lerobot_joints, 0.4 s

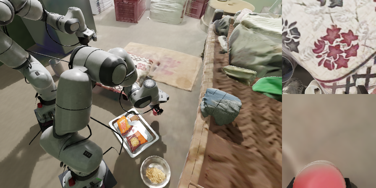R joints 26 30 -11 -134 26 176 -14, 550 -180 88, 23 -1 -97, 9 -100 3, 53. L joints 8 -16 20 -148 8 133 37, 379 474 302, 1 1 -100, -27 -96 -1, 86. Camera 73 -608 1008, 41 52 -75, 79 -62 0
{"right_j1.pos": 26.4, "right_j2.pos": 30.3, "right_j3.pos": -11.4, "right_j4.pos": -133.9, "right_j5.pos": 25.6, "right_j6.pos": 176.1, "right_j7.pos": -14.2, "right_grip.pos": 60, "left_j1.pos": 8.2, "left_j2.pos": -16.0, "left_j3.pos": 19.6, "left_j4.pos": -147.7, "left_j5.pos": 7.7, "left_j6.pos": 133.1, "left_j7.pos": 36.8, "left_grip.pos": 98}

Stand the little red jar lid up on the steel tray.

{"right_j1.pos": 25.8, "right_j2.pos": 14.4, "right_j3.pos": -4.5, "right_j4.pos": -159.4, "right_j5.pos": 30.6, "right_j6.pos": 188.8, "right_j7.pos": -9.5, "right_grip.pos": 42, "left_j1.pos": 8.6, "left_j2.pos": -16.2, "left_j3.pos": 19.1, "left_j4.pos": -147.7, "left_j5.pos": 6.9, "left_j6.pos": 132.4, "left_j7.pos": 38.3, "left_grip.pos": 97}
